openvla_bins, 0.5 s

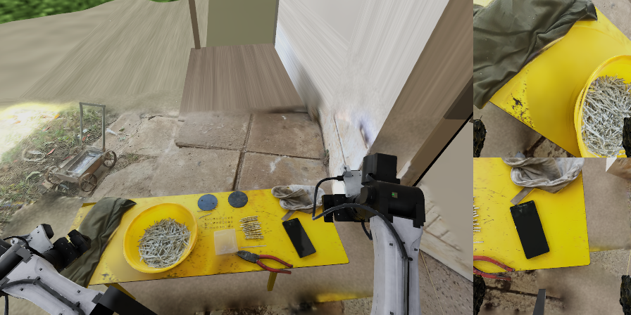R 289 144 641, 4 29 96, 100 -1 -4, 94. L -460 267 661, -10 13 99, 72 -67 16, 94. Camera 871, -2 -70 -71

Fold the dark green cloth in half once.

128 128 128 128 128 128 255 89 160 138 139 115 86 255
